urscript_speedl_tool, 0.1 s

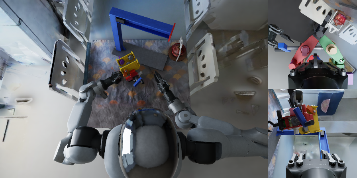R 113 923 390, -48 0 88, 0 -100 0, 43. L -32 980 441, 87 -21 44, -28 52 80, 10. Camera 1217, -1 95 31, 100 1 0

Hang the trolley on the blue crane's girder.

speedl(in_tool([0.000, 0.000, 0.000, 0.00, 0.02, -0.02]), a=5) # right
rq_move(145) # right
speedl(in_tool([0.008, 0.006, 0.054, 0.39, 0.28, 0.53]), a=5) # left
rq_move(255) # left
